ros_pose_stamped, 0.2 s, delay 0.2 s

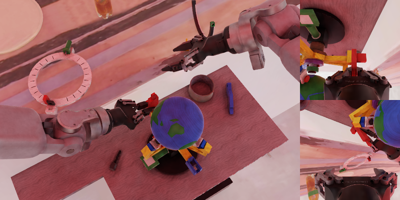R 591 70 164, -8 82 -57, -91 17 38, 102. L 509 98 33, 61 -61 -51, 70 71 -2, 14. Camera 99 29 882, 45 8 -89, 18 -98 0
right_pose: {position: {x: 0.5914, y: 0.0703, z: 0.1639}, orientation: {x: -0.499, y: 0.732, z: 0.408, w: 0.220}}
right_gripper: {position: 0.1018}
left_pose: {position: {x: 0.5088, y: 0.0977, z: 0.0326}, orientation: {x: 0.327, y: 0.804, z: -0.195, w: 0.456}}
left_gripper: {position: 0.0137}

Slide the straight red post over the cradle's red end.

right_pose: {position: {x: 0.5913, y: 0.0702, z: 0.1638}, orientation: {x: -0.499, y: 0.732, z: 0.408, w: 0.220}}
right_gripper: {position: 0.1017}
left_pose: {position: {x: 0.5064, y: 0.0958, z: 0.0323}, orientation: {x: 0.325, y: 0.806, z: -0.198, w: 0.453}}
left_gripper: {position: 0.0278}
